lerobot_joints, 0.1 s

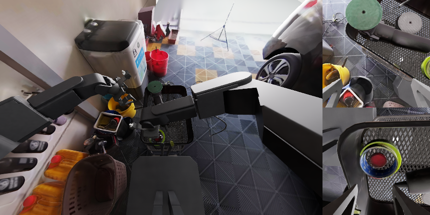R joints -58 2 110 -87 -65 -6 76, 375 65 110, -10 -11 -99, 99 -4 -9, 50. L joints 38 -49 -56 92 55 -22 -47, 557 199 213, 32 -47 -82, -84 -54 -1, 99. Torso joints 41. Base. Camera 218 25 656, 50 1 -87, 0 -100 -1
{"right_j1.pos": -57.6, "right_j2.pos": 2.2, "right_j3.pos": 110.1, "right_j4.pos": -86.6, "right_j5.pos": -64.7, "right_j6.pos": -5.9, "right_j7.pos": 75.6, "right_grip.pos": 50, "left_j1.pos": 38.3, "left_j2.pos": -49.0, "left_j3.pos": -55.7, "left_j4.pos": 91.5, "left_j5.pos": 55.0, "left_j6.pos": -22.2, "left_j7.pos": -47.1, "left_grip.pos": 99, "t1.pos": 40.7, "forward.pos": 0.0, "left.pos": 0.0, "turn_left.pos": 0.0}

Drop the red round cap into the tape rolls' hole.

{"right_j1.pos": -60.9, "right_j2.pos": 5.5, "right_j3.pos": 109.8, "right_j4.pos": -93.6, "right_j5.pos": -67.8, "right_j6.pos": -8.2, "right_j7.pos": 75.9, "right_grip.pos": 77, "left_j1.pos": 38.3, "left_j2.pos": -49.0, "left_j3.pos": -55.7, "left_j4.pos": 91.5, "left_j5.pos": 55.0, "left_j6.pos": -22.2, "left_j7.pos": -47.1, "left_grip.pos": 100, "t1.pos": 40.7, "forward.pos": 0.0, "left.pos": 0.0, "turn_left.pos": 0.0}
